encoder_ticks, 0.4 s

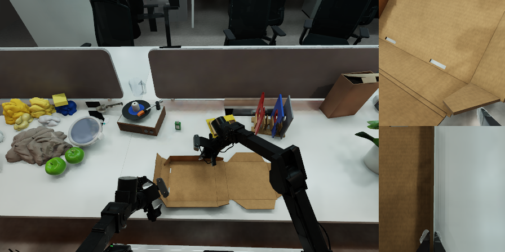R joints 29 142 117 -49 -31 -56, 427 43 39, -3 59 -81, 100 2 -2, 3. L joints -3 54 19 -17 19 58, 240 229 55, 53 -38 -76, -82 -46 -34, 81. Camera -66 76 819, 66 3 -75, 2 -100 -2
2378,3660,3381,1496,1700,1412,3,2008,2661,2267,1857,2269,2704,81

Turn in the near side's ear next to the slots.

2378,3665,3390,1485,1707,1414,0,1823,2611,2230,1837,2048,2438,82
